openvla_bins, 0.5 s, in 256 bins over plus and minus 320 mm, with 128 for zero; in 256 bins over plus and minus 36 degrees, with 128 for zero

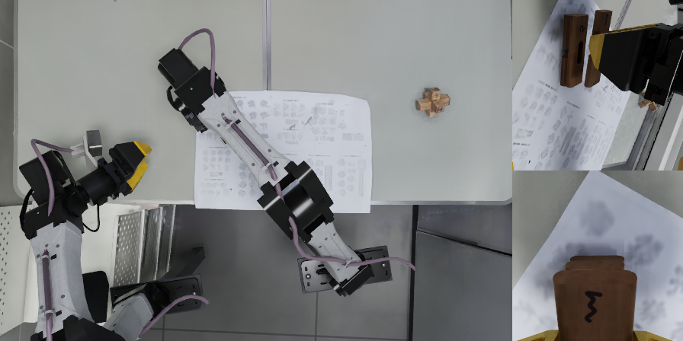R -100 -128 941, -3 1 100, 82 -58 3, 28. L -230 -24 852, 69 -51 51, 33 -41 -85, 72. Camera 990, 0 -4 -100

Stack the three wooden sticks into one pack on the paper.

128 128 130 129 128 127 47 128 128 128 128 128 128 196
